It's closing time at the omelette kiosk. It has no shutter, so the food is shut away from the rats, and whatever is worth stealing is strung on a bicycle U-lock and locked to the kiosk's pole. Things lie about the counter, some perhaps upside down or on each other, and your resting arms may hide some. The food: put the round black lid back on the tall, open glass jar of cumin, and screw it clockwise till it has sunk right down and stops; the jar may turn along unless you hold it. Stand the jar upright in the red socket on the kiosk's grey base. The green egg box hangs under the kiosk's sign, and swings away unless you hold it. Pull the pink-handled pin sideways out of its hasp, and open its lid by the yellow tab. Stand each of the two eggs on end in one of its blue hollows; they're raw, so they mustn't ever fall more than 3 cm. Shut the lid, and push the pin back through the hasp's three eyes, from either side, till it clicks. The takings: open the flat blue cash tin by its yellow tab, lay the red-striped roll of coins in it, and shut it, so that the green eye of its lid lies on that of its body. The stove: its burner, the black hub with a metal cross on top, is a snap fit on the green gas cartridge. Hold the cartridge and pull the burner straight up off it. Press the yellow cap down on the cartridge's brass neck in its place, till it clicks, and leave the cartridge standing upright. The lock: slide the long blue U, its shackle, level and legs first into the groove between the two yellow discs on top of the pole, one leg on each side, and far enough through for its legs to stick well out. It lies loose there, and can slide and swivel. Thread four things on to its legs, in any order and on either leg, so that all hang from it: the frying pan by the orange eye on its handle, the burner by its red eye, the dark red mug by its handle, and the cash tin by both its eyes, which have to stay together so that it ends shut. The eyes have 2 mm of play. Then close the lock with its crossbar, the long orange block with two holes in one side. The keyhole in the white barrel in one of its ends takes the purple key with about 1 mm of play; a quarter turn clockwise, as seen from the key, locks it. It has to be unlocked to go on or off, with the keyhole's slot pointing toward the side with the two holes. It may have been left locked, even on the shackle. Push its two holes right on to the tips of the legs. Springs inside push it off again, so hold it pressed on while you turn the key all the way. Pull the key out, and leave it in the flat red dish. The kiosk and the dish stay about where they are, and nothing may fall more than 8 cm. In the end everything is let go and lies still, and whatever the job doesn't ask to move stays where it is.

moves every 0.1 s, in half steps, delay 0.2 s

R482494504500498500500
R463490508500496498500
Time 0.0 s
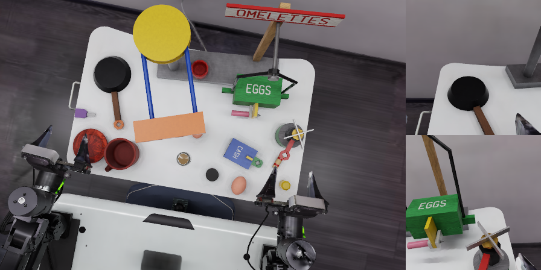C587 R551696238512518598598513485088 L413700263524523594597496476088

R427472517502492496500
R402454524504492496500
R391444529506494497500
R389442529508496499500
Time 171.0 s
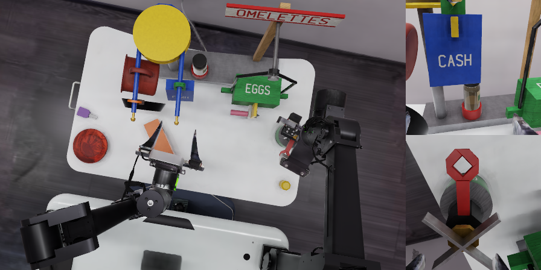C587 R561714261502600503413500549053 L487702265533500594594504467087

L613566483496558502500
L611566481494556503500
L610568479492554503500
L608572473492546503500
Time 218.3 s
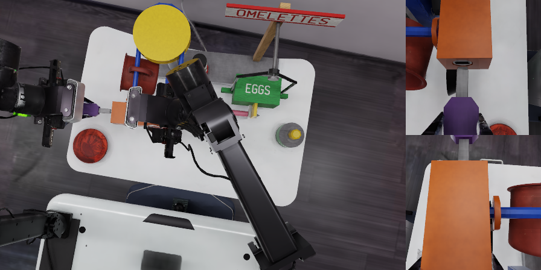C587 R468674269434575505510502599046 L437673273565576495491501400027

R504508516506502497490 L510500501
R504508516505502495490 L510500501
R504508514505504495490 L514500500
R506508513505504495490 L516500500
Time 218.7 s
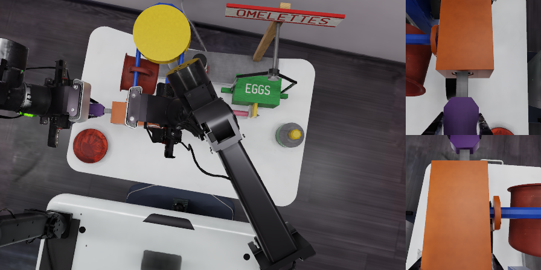C587 R468674269434575505510502599046 L439673273565576494491500400027

R506508515505504495490 L512500499
R504508516505502495490 L508502501
R506508515505502495490 L506502501
R506508513505504495490
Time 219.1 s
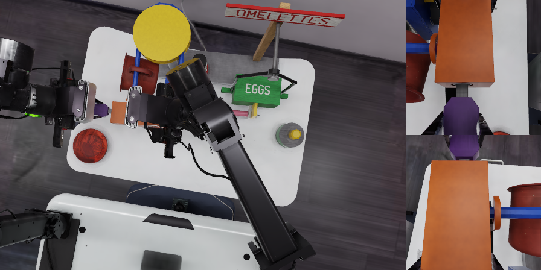C587 R468674269434575505510503599046 L442673273565576494491500400027

R506508513507502495490
R506508515507502495490
R506508515505502495490
R506508515505504495490
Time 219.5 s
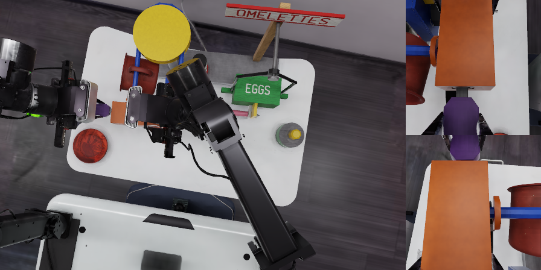C587 R468674269434575505510503599046 L442673273565576494491500400028

R506508513505504495490
R506508515507504495490
R506508515507502495490 L498500500510500501490
R506508515505502495490 L498500500520500500490
R506508513505504495490 L498500500542500497490
R506508513505504495490 L498500502558500495490
R506508515505504495490 L498498504568500496490
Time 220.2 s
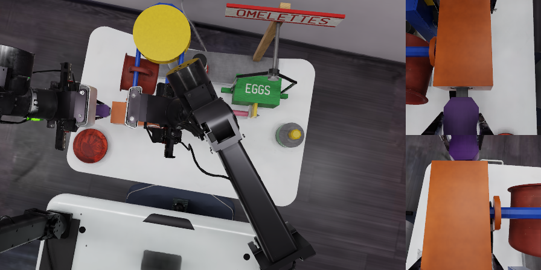C587 R468674269434575505509502600046 L442674272567574509492519402028

R506508515505504495490 L498498504570498496490
R506508515505504495490 L500498504572498496490
R506508515504506496490 L501498506572500496490
R506508515504506496490 L501498506572500496490
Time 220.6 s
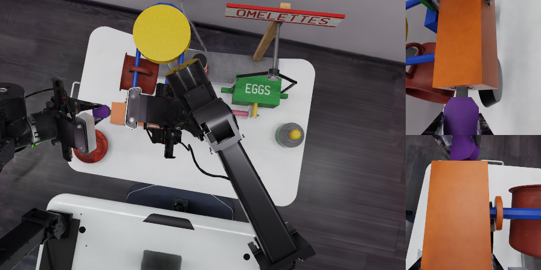C587 R468674269434575505509501600046 L441674272569559542495562422028

R506508515504506496490 L501498506572500496490
R506508515505506495490 L501496506572500496490
R508508515505506495490 L501496506574500495490
R506508515504506496490 L501496506574500497490
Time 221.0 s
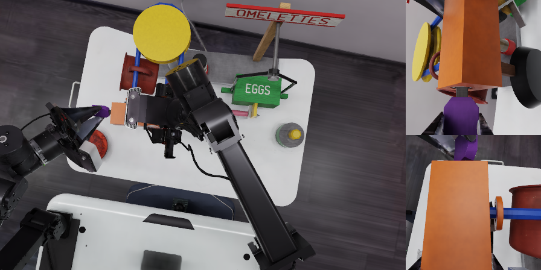C587 R468674269434575505509501600046 L441674272570535562497589454028

R506508515504504496490 L500496504574498497490
R508508515504504496490 L500496504568498496490
R508508515504506496490 L498496504560498497490
R506508515504504496490 L498496502538498498490
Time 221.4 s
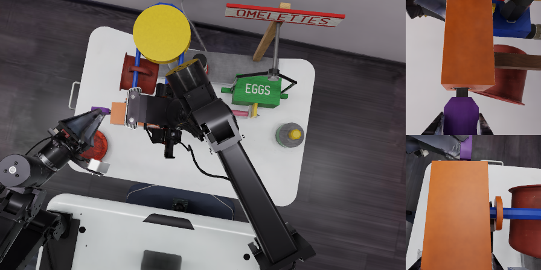C587 R468674269434575505509502600046 L442674272571500570500600499028

R506508515505504495490 L498496502520498500490
R506508513505504495490 L498498502508498501490
R506508513505504495490
R506508515505504495490 L498500502498498502490
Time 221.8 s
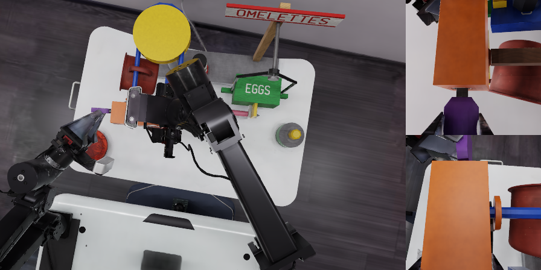C587 R468674269434575505510502600046 L442674272571488569502599515028

R506508515505504495490 L498500502494498503490
R508508515505504495490 L496500504484498504490
R508508515505504495490 L492500503478500503490
R508508515505504495490 L480502504480500500490
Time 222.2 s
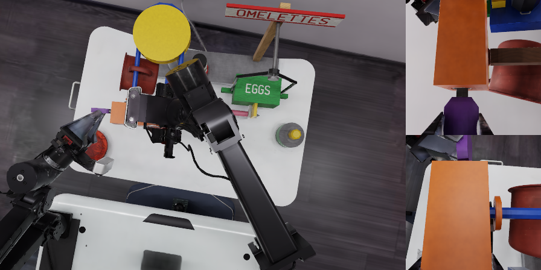C587 R468674269434575505509502600046 L441673272571493570500600510028

R508508515505504495490 L472502503484500500490
R508508515505504495490 L468502504490500499490
R508506515505504495490 L466502504
R506508515505504495490 L474500505
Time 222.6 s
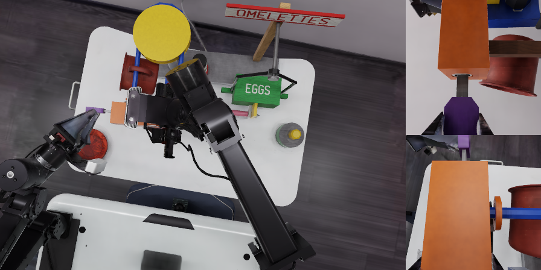C587 R468674269434575505509502600046 L437674272571499570499600502028

R508508515504504496490 L482496502
R508508515504504496490 L492496501
R508508513505504495490 L496496502
R508508513505504495490 L496498502
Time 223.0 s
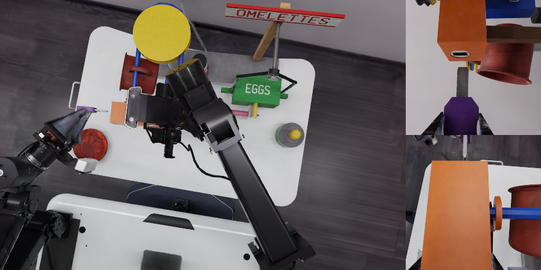C587 R468674269434575505509502600046 L434674273572500570499600501028

R508508515505504495490 L498498502
R508508515504504496490 L498496502
R508508515504504496490 L496496502
R508508515505504495490 L496498502
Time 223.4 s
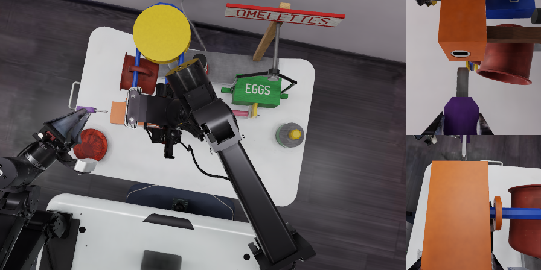C587 R468674269434575505509502600046 L434674273572500570500600501028

R508508513505504495490
R508508515504504496490
R508508515504504496490
R505506511504504496490 L490502501498498502490
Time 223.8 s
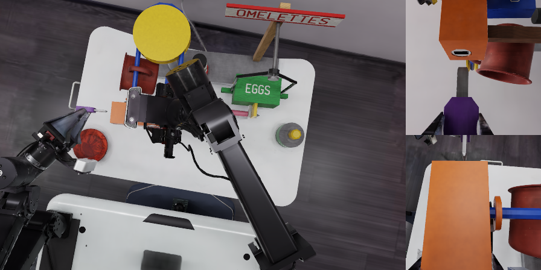C587 R468674269434575505509502600046 L433674273572500570500600500028

R505506511504502496490 L478504501
R503504508502502498490 L463538494477494509490
R502502502 L456568485455492515490
R500502502502500500490 L455610475428490523490
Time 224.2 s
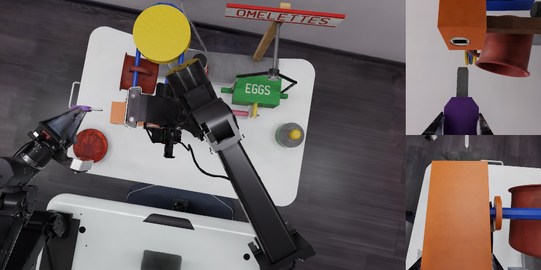C587 R468674269434575505509502600046 L429675273569504572498600496028

R500500500 L460636466412490526490
R500500500500500500515 L461648458407496527490
R500502500500500500515 L457648457404500525490
R504492500500500502513 L458642455406508519490
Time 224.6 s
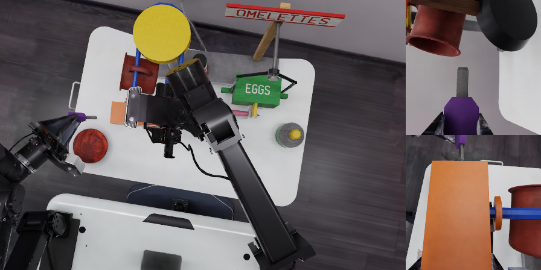C587 R468674270434575505509502600047 L420697269560549563486584448028

R509486493498500502500 L460634450409514513490
R517468488497500508500 L462628448410522503490
R524452483497502512500 L464624448411524494490
R522450461499502512500 L474604453428522490490
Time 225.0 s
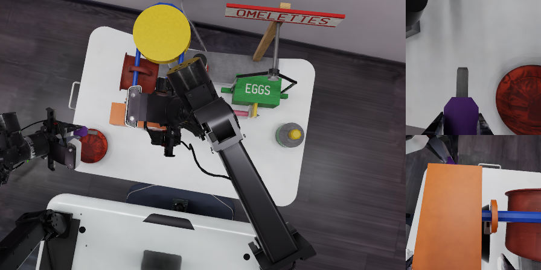C587 R468672270431573505509501600061 L411724262557581517476536410027

R515462440497500510500 L481584458444518488490
R500482413491498507500 L493554471469512490490
R495492404489498505500 L500536480485506494490
R495494422490498503500 L506518485494504497490
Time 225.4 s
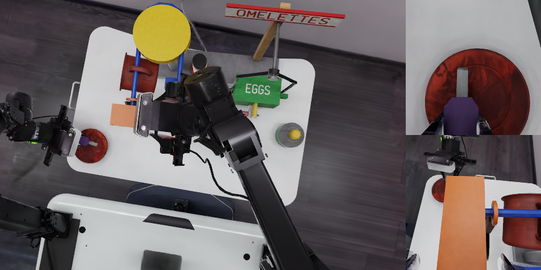C587 R472663263426567510510497599061 L406742257560578481468503405027

R497498444492500503500 L507512489496502496490
R500506466490500499500 L505504487496502496490
R501508478490500497500 L505500487496502496490
R504510481490500497500 L503500488496502498514
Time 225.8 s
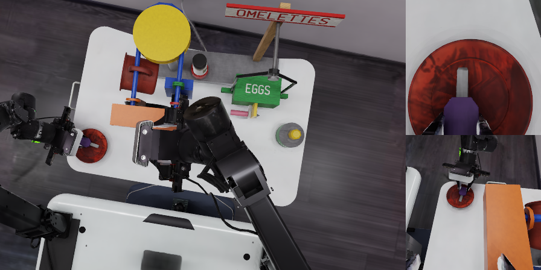C587 R470661254424564509510497599061 L406745257561577481467502406027

R502510482490500497500 L503500488496502498514
R502510482490500497500 L503500488494502499511
R504508481490498497500 L504498485494502499500
R504508483492498497500 L505496487
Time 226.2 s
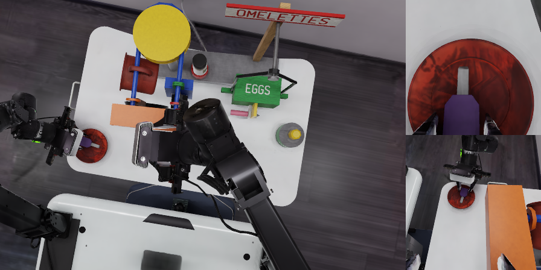C587 R470661254424564509510498599061 L406746257561577480467502406040

R501504488 L503496492
R499500494 L502498496
R500500496 L498488500
L496478500
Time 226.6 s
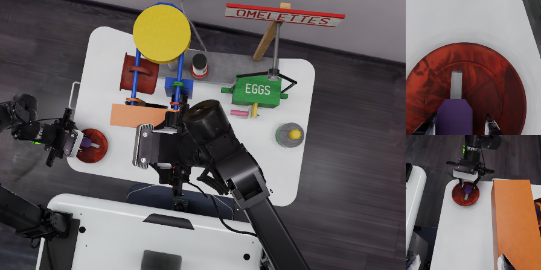C587 R471662252425566507510501600061 L407745256561576478466500406040

L490456503
L486440504
L482432504
L484432500
